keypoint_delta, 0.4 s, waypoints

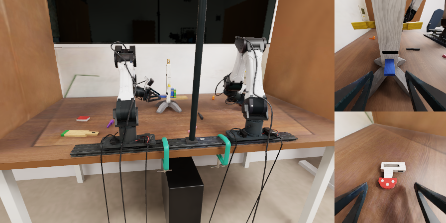R 482 348 1080, 69 53 49, 58 -1 -81, 95. L -53 296 1033, 96 25 11, 12 -1 -99, 67. Camera 378, 0 36 93, 100 0 0

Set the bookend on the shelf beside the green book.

R507492505511491501508491488 L501500499500499496499501505
